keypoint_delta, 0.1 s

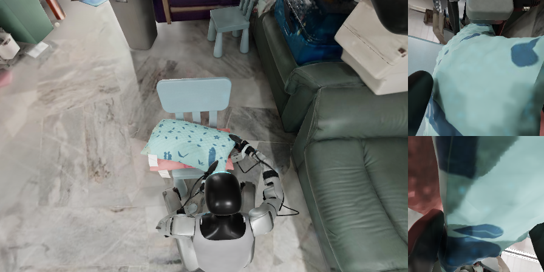R 119 984 593, -68 20 71, -22 -97 6, 66. L 40 976 434, 49 5 87, 17 97 -15, 77. Camera 1418, -2 85 53, 100 3 0

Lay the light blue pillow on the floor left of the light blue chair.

R500500500491461502509539498 L500500500492462508505539496
